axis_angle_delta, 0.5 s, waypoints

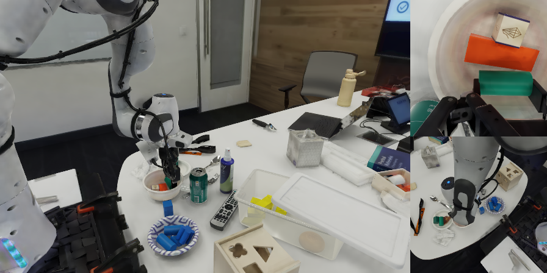R 445 247 41, -1 0 -100, 5 100 0, 60. Camera 142 -521 628, 46 77 -44, 86 -51 -1

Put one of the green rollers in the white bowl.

position: 0.1 0.0 -0.2; rotation: -0.33 -0.35 0.87 0.5; gripper: 2.0
